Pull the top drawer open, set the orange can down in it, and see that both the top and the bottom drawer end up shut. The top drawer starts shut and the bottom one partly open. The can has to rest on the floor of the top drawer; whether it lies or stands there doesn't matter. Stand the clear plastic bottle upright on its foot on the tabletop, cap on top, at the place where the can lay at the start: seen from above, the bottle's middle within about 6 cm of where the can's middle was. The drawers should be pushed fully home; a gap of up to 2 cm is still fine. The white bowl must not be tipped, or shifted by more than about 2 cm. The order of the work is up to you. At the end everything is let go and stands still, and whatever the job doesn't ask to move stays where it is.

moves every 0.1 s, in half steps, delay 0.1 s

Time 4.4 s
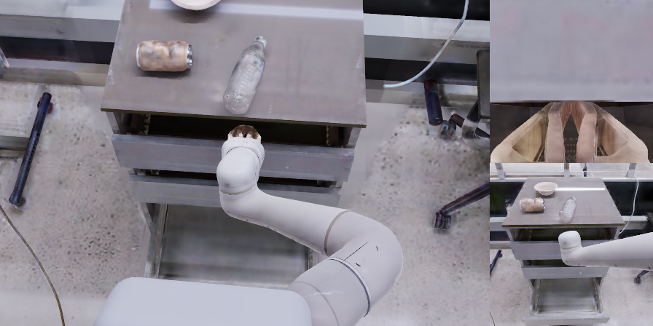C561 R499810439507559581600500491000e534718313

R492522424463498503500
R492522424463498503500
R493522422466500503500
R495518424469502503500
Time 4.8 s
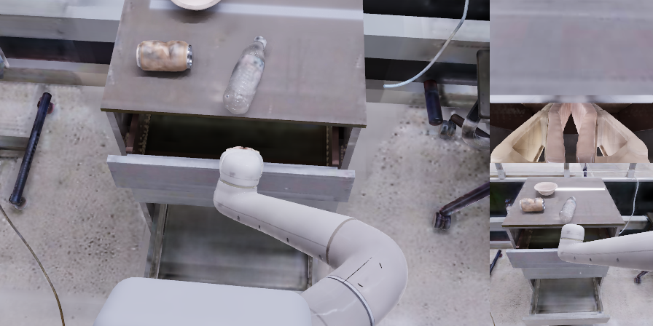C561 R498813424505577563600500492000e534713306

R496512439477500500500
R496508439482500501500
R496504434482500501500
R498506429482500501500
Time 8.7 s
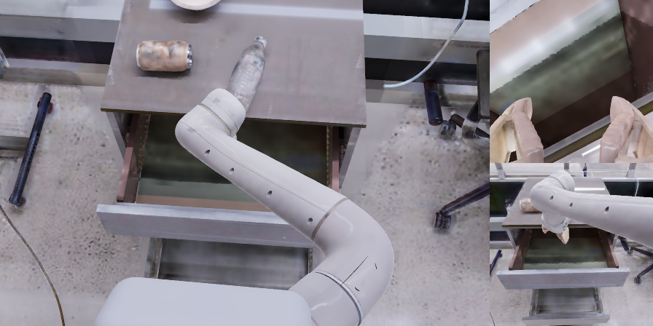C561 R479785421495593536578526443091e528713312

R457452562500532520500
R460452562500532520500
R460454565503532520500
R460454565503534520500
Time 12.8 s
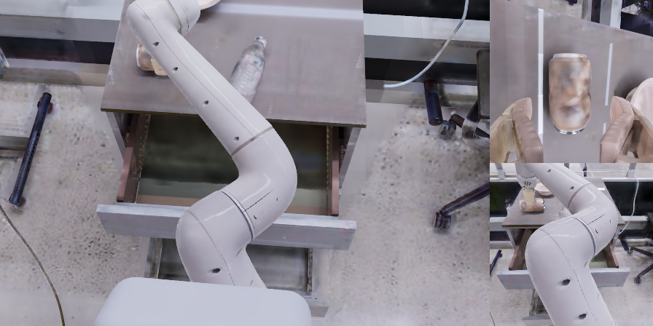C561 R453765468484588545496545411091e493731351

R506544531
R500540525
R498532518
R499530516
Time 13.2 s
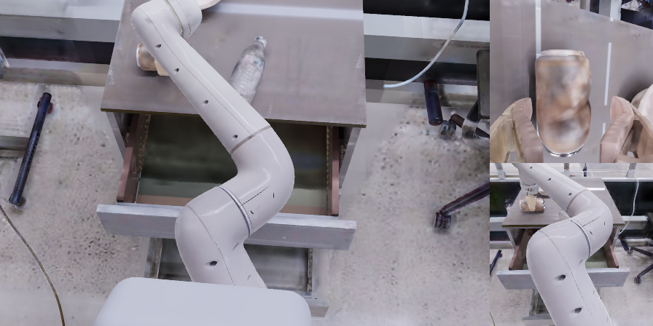C561 R453772473484588545496545411091e493734354

R499522507500500500473
R500516497500500500473
R500506497500502500460
R501496499501502501460
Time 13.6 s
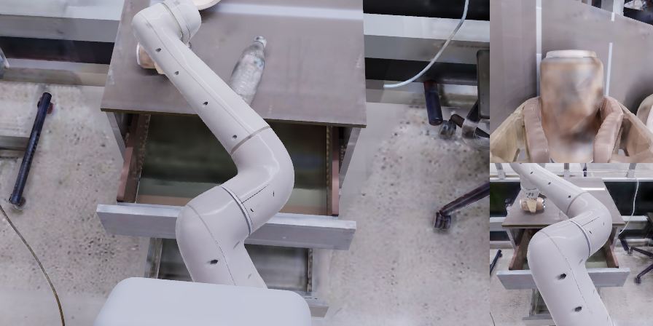C561 R452776473485588544496544410061e493735355

R500496500503500500460
R500496500500500500460
R501496501500500500460
R510468482
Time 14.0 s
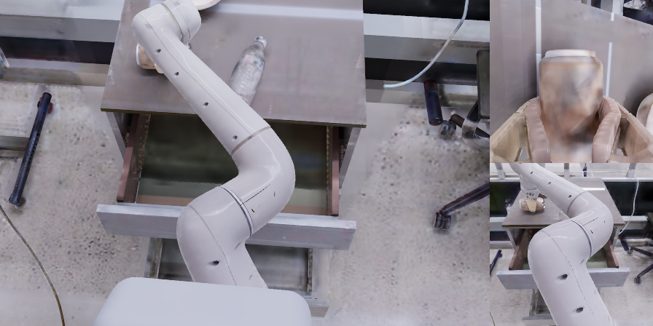C561 R452776473484588544495544410061e494733353

R517438460
R519412451
R517412449
R509446469
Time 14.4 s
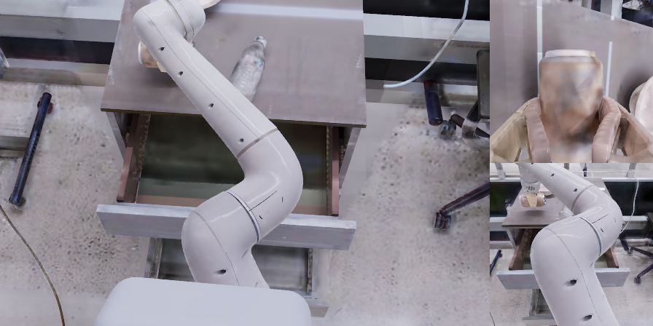C561 R456763464485588544496544410061e496729349

R501478490
hold
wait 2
R502504470
R506508441
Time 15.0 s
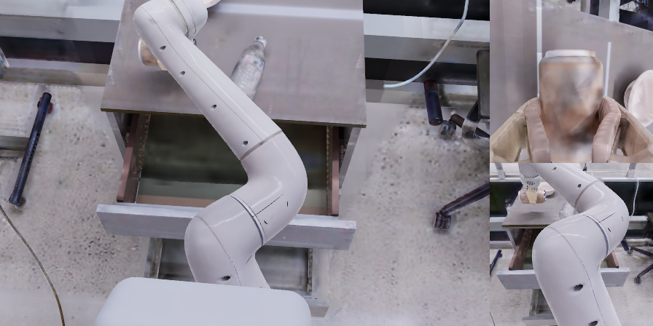C561 R456762461485588544496544410061e499724344

R516500425
R514492452
R514500455
R514514444
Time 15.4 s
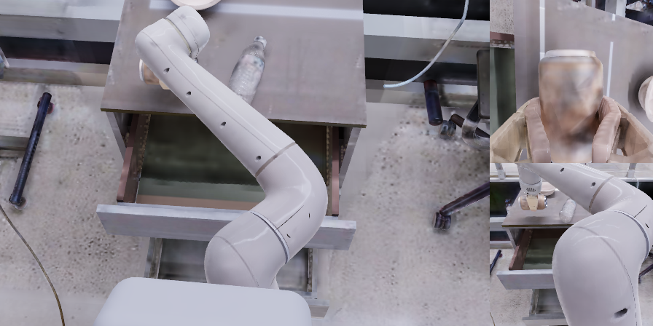C561 R458764450485588544496544410061e507717333

R522516431
R517504455
R519510459
R519526451
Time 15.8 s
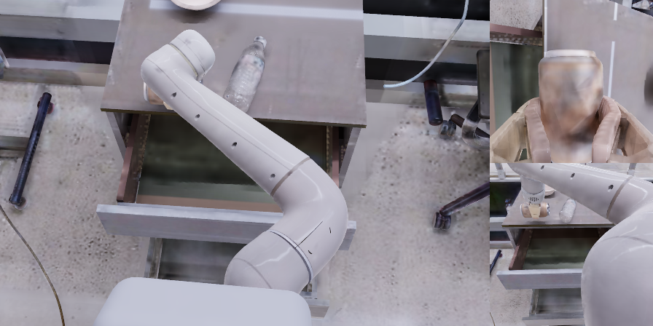C561 R460768439485588544496544410061e515713324

R527532439
R521516462
R521520468500496500490
R523536461497492500490
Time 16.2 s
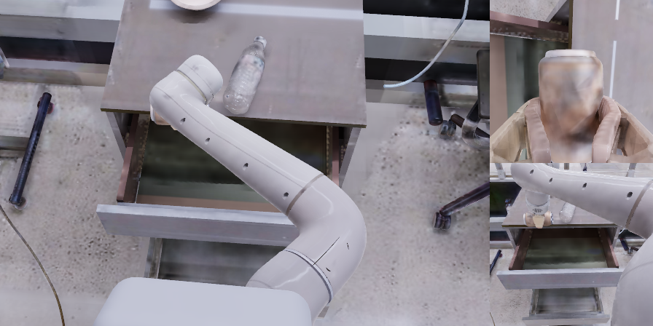C561 R464773430484588544497544410061e520711316

R531546452496492499490
R521526470
R521532476496490499490
R524546470493480499490
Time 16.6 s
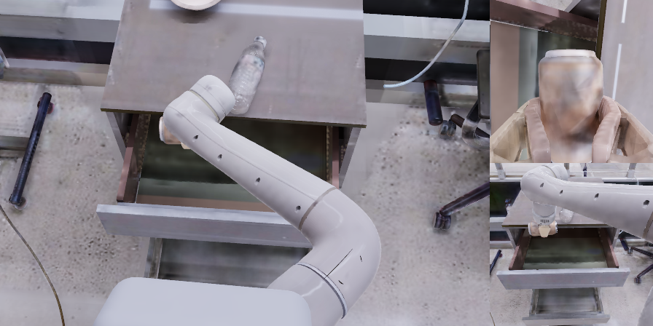C561 R468781423482590540503542409060e525710311

R536560468490480499490
R524538482494490500490
R523540486493490499490
R524554482493482499490
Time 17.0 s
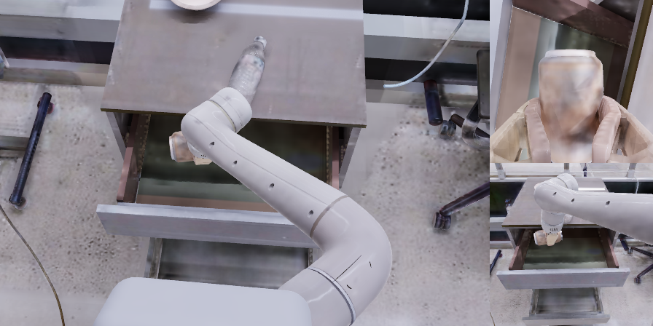C561 R472789418479592534513537408060e527711310

R531568480492480497490
R524544487493488499490
R520544492493488499490
R524556493493482499490
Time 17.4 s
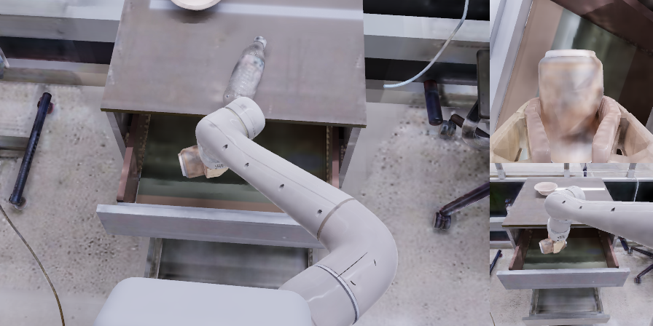C561 R477801415476594526526532409060e529713312

R528570492490480499490
R520548494493490499490
R517548497493490499490
R521558499493482499490
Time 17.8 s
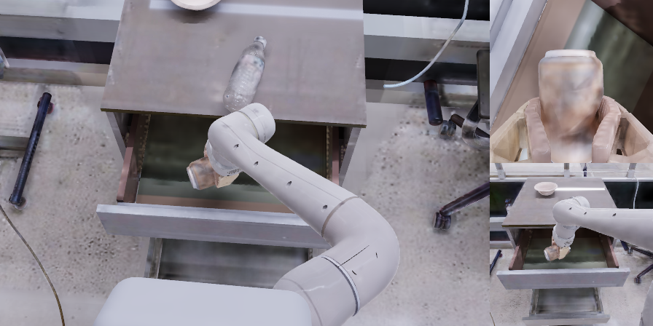C561 R481811413475595518537527411060e531717317

R525572500490482499490
R517548500493490499490
R510542501
R508542503
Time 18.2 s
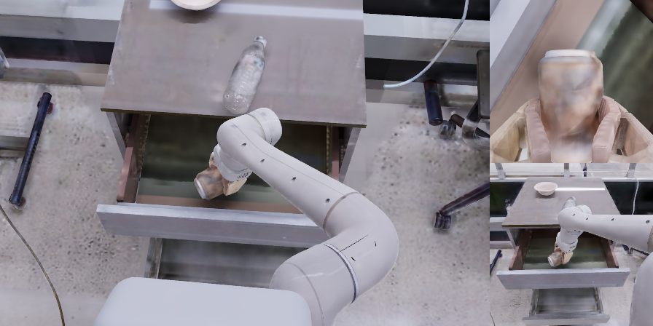C561 R484822414475596512545522413060e531720322

R510546501
R507538501
R504530501
R503518500
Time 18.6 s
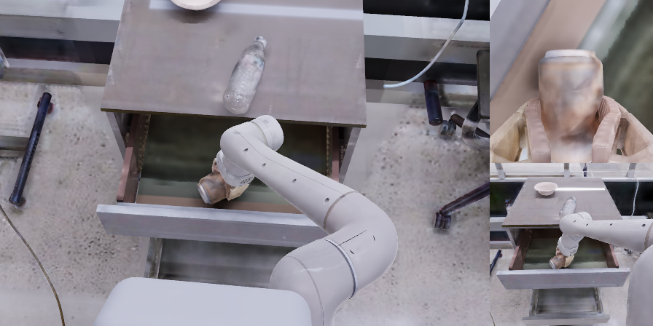C561 R485830414475596511545522413060e532722324

R501514501
R500514503
R500516500
R500512500
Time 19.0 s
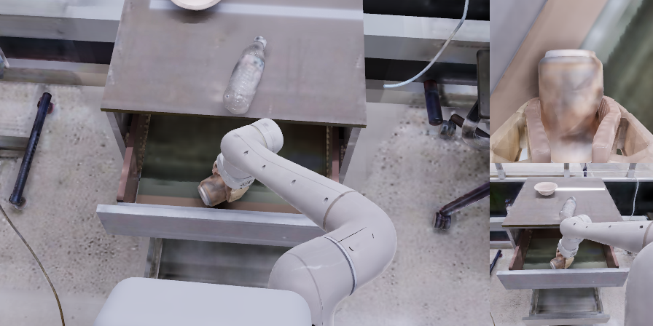C561 R485832414475596511545522413060e532723325

R500510503
R500510503
R500512503
R500510500
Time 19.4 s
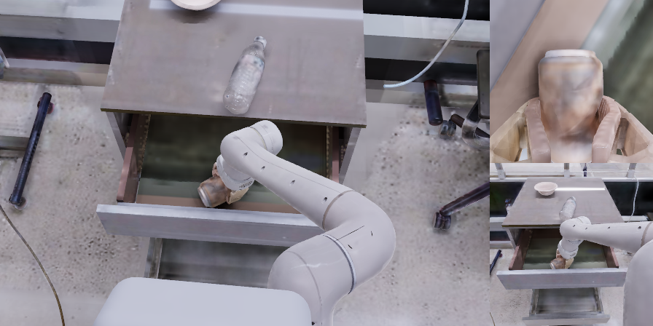C561 R485834414475596511545522413060e532724326

R500506500
R501506499
R501506499
R501506499
R501506499
R501506499
R501504499
R501504499
R501504499
R501504499
R501504499
R501504499
R501504499
R501504499500500500530
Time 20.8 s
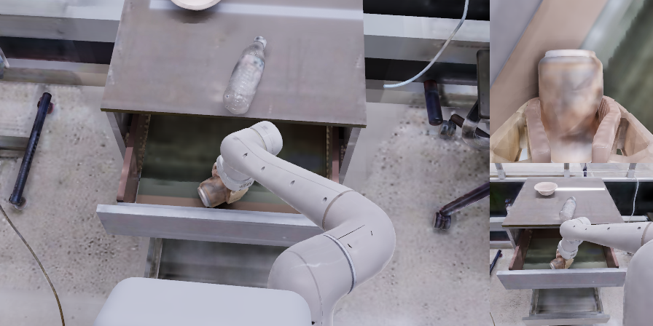C561 R485834414474596512545523413060e532724326

R501504499500500500530
R501502499500500500525
R500494503501500501506
R499494504
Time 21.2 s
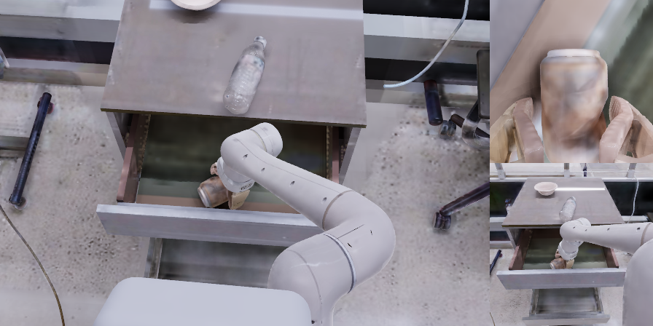C561 R485836414475596511545522413089e532724326

R499496504
R497496503
R503452500
R507406499
R510390504509488494500
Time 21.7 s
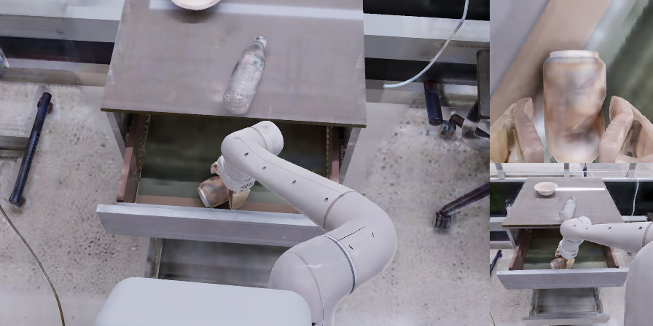C561 R486828413474596510545521413089e532722324

R511404506516476490500
R506412506518470487500
R504410507517470486500
R500410511516470487515
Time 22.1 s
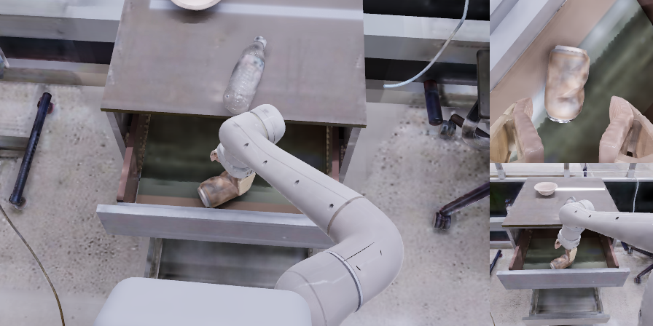C561 R488814413480597515561524424089e532718317

R499412516517470489515
R501414521518470487508
R504414524517472486500
R507418533516472487500
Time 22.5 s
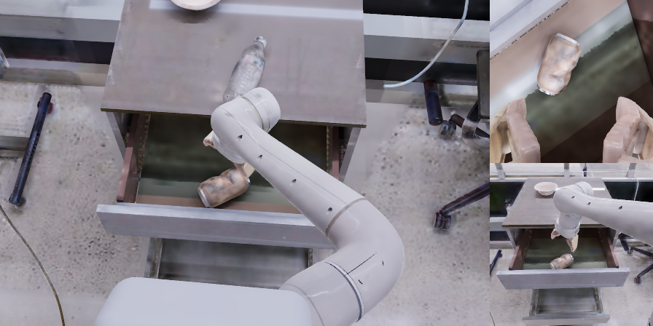C561 R489796417486596523580524445103e531715313

R505422540517470489500
R510428547517470489500
R511432551516472487500
R518432564510484490500
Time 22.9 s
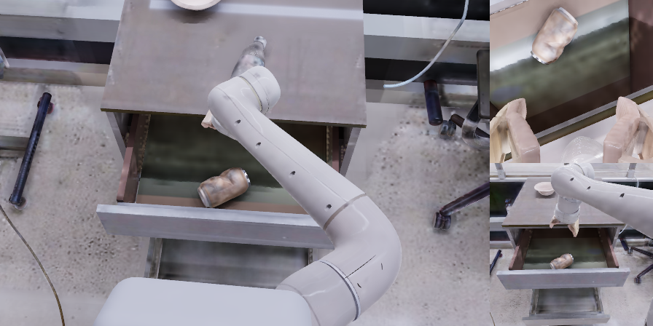C561 R491781426489594531592522467103e529715315

R519432574504494496500
R525436585
R528440588
R524458569
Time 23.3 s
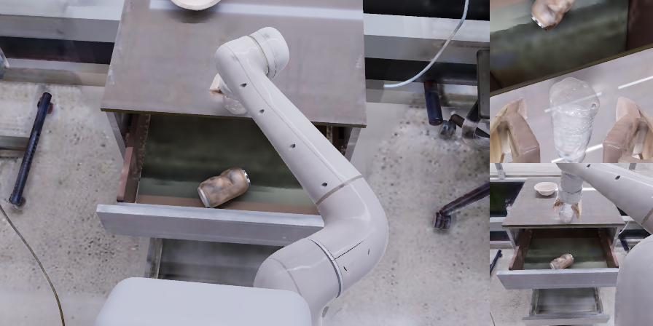C561 R496769439490594532593520470103e525718324

R515478547
R510486530
R510486524
R507486518
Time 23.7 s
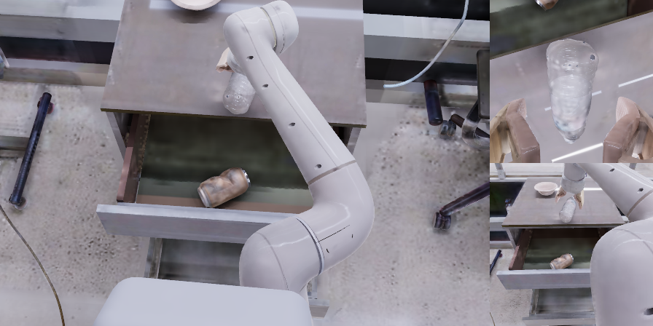C561 R499764449490594532593520470103e521724335

R506488514
R504490510
R504492510e483498508
R504492507e482496507
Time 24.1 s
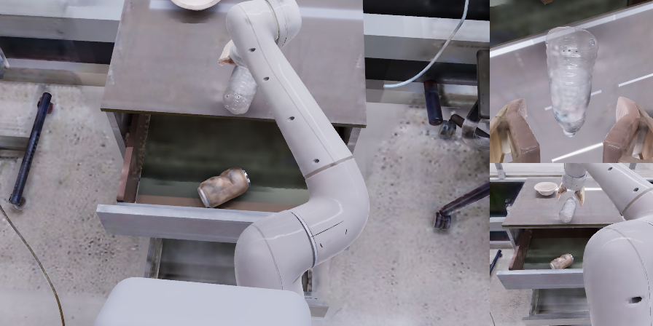C561 R500763451489594532593521470103e519726338

R504490510
R503492508
R503492506
R501494504
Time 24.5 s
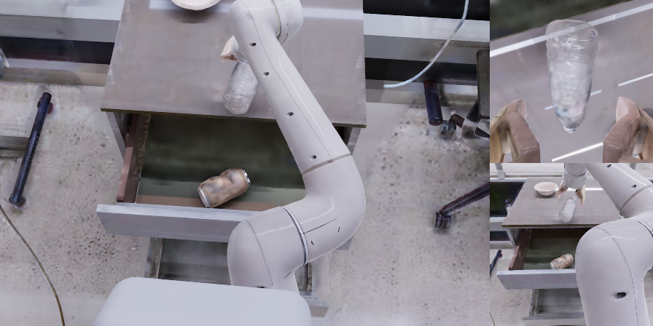C561 R501762453490594532593520470103e517726340

R500494500
R499496499
R499494499
R500494500
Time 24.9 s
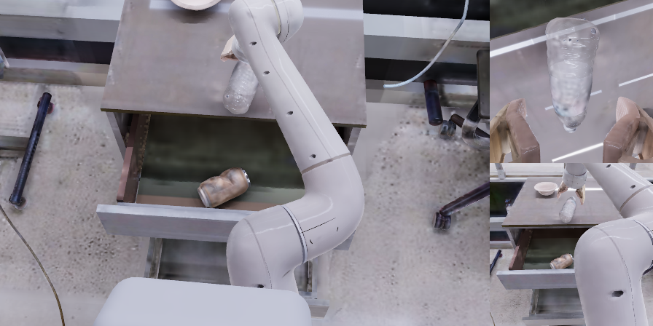C561 R501762453490594532593520470103e516727341

R500494500
R501494499
R500494497
R500494497
R500496500
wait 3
R499518510
R498540521
R500556525
R500558525
R500550520
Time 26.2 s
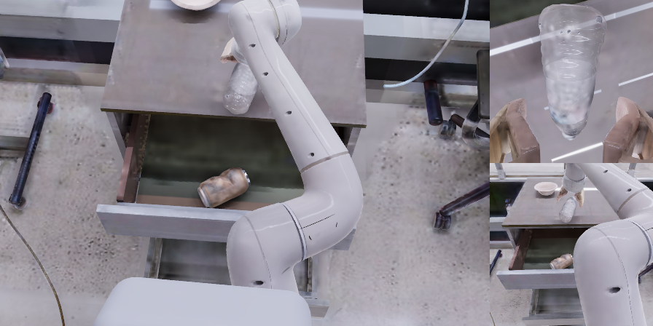C561 R501771458490594533593521470103e517729342

R500542514
R499534510
R499532507
R499518504500500503460
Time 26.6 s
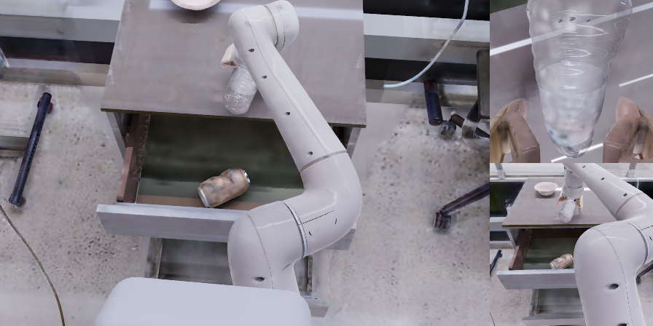C561 R501778460490594532593520470103e517730344

R501506501500500503460
R500500500500500500460e492494497
R499500501500500500460e492492497
R499498501501500499460
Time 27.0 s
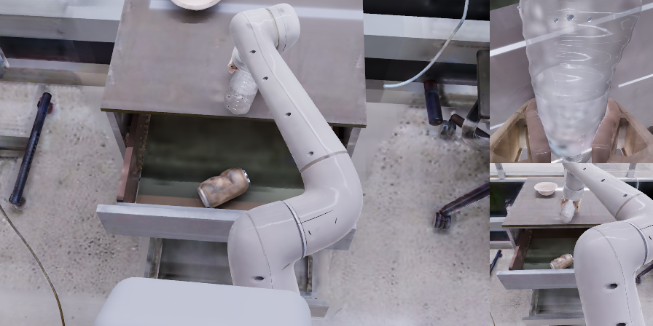C561 R501779460489594532593521470059e517730344

R499498501501500499460
R500498500500500500460
R500498500500500500460
R501468487
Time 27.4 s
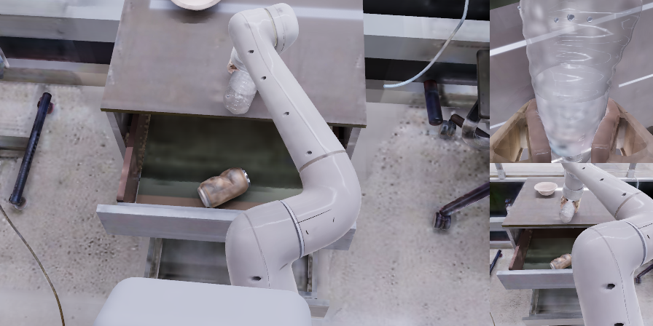C561 R500779460489594532593521470058e516729343

R506438475
R504416470
R503416472
R500448483
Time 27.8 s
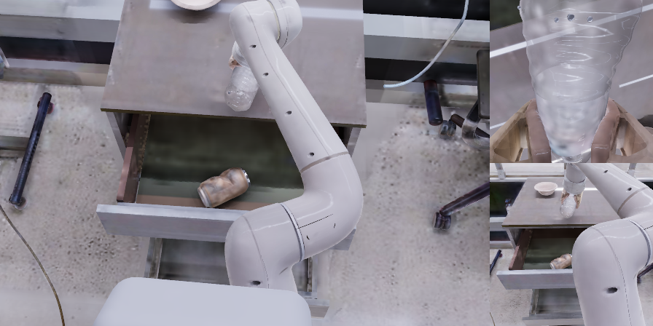C561 R502766455490594532593520470058e516727341

R499480496
hold
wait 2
R484480507517498497490
R469462514533498493490
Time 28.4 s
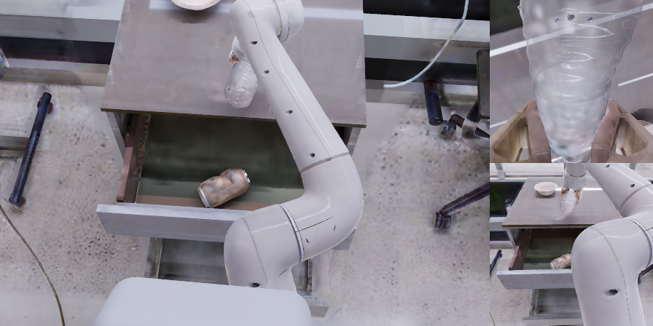C561 R501763456491593537593521471058e516724337

R456450510538496493490
R456450510538494493490
R456456510538494493490
R455458511540496492490
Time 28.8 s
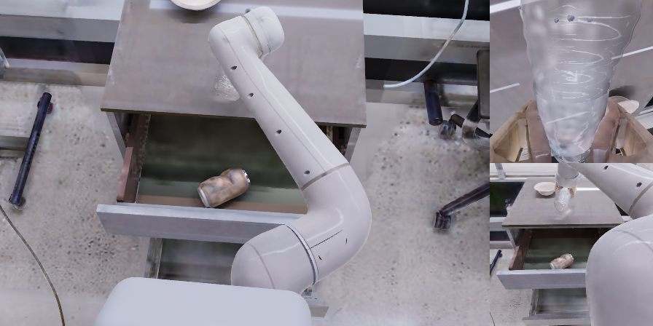C561 R494755460495579561595522479058e518716326

R452460511538496490490
R450462510537494492490
R449466511537494492490
R450468512537494492490
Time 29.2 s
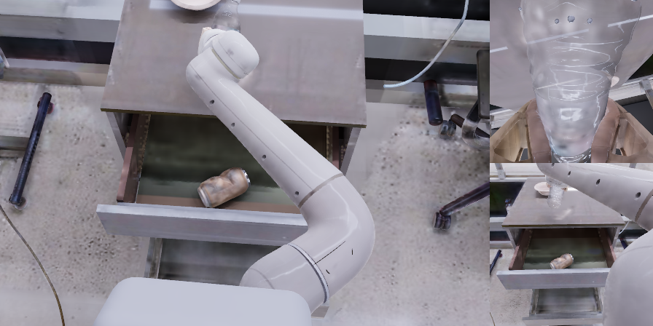C561 R486747463499559580597520487058e519711318

R445472512537494492490
R445476515537494492490
R442482515537494492490
R442486515537494492490
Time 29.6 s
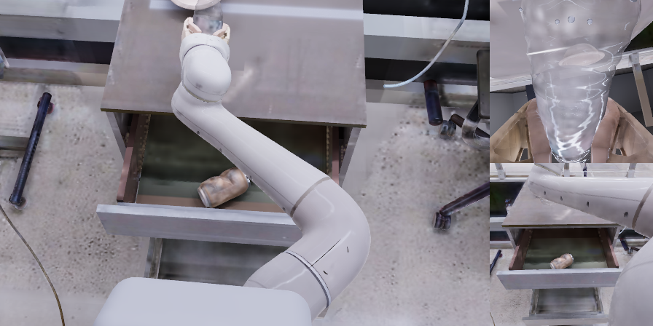C561 R477741468500534594598516494058e518710317

R441494517535494490490
R441500520535496490490
R442512518535496490490
R442518518535494490490
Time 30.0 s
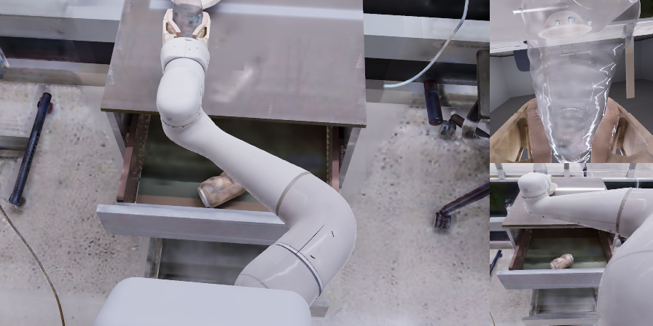C561 R467737471499510600599511500058e515712321

R449530520535496490490
R453536521535498490490
R456548518531496492490
R465552515525496492490
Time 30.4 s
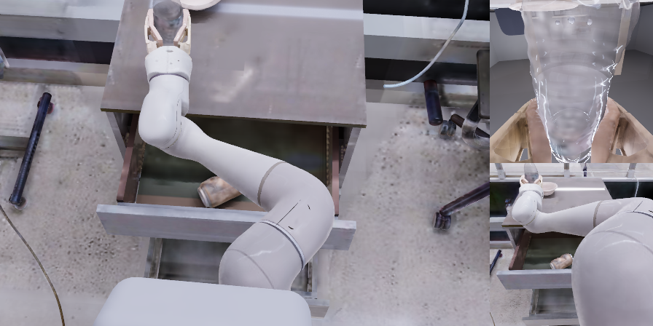C561 R456740475496479598600503505058e509718333

R480544511517498494490
R487538507
R493530504
R493526501
